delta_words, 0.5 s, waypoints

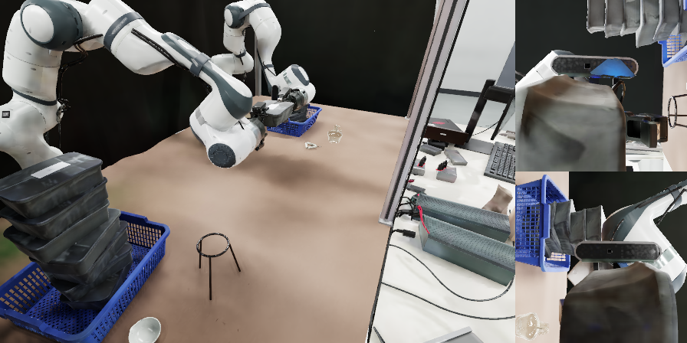R 28 336 911, 33 9 94, 3 -100 8, 88. L 72 327 993, -48 -2 -88, -1 100 -1, 48. Camera 630, 0 51 86, 100 0 0

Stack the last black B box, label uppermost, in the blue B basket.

R left 12 up 3 near 36 tipaway 1 close 1 L right 5 down 3 away 16 tipaway 1 close 40
